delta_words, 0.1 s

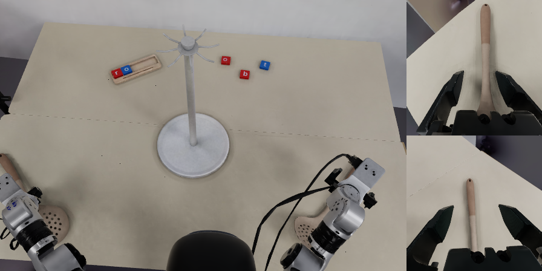R 390 808 317, 53 67 53, 71 0 -71, 82. L -460 855 289, -45 76 46, 72 0 70, 58. Camera 880, 1 87 49, 100 -1 0

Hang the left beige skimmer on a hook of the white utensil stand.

R right 0 L right 4 away 5 tipnear 1 cw 1 tipright 1 close 5
